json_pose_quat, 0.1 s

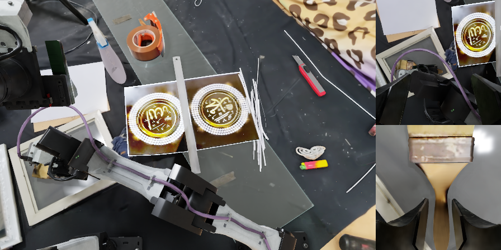R 234 331 30, 5 61 -79, 100 -9 -1, 34. L 309 257 366, 65 2 -76, 2 -100 -1, 87. Camera 77 2 762, 37 -1 -93, -3 -100 0
{"right": {"position": [0.234, 0.331, 0.030], "rotation": [0.222, -0.699, -0.638, -0.237], "gripper": 0.034}, "left": {"position": [0.309, 0.257, 0.366], "rotation": [0.009, -0.939, -0.007, -0.345], "gripper": 0.087}}

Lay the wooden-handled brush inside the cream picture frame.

{"right": {"position": [0.236, 0.323, 0.060], "rotation": [0.235, -0.689, -0.633, -0.263]}, "left": {"position": [0.310, 0.258, 0.365]}}
